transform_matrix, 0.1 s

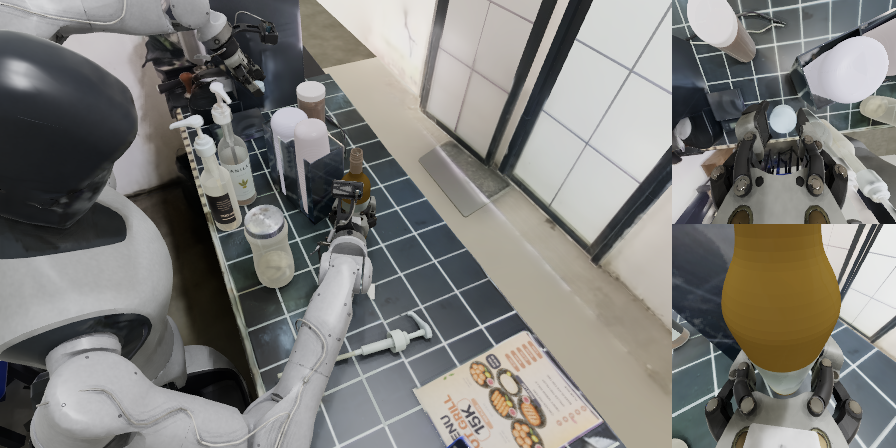R 565 77 121, 49 85 -17, 87 -50 0, 79. L 434 400 285, 43 -7 -90, -12 -99 1, 33. Camera 261 -528 852, 25 59 -77, 92 -39 -1
right matrix: 0.084 0.868 0.490 0.565 0.151 -0.497 0.855 0.077 0.985 0.002 -0.173 0.121; gripper: 0.079
left matrix: 0.893 -0.120 0.434 0.434 -0.101 -0.993 -0.065 0.400 0.439 0.014 -0.898 0.285; gripper: 0.033

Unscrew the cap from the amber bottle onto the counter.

right matrix: 0.083 0.868 0.489 0.565 0.152 -0.496 0.855 0.077 0.985 0.003 -0.173 0.120; gripper: 0.045
left matrix: 0.893 -0.136 0.429 0.425 -0.113 -0.990 -0.080 0.418 0.436 0.023 -0.900 0.255; gripper: 0.000
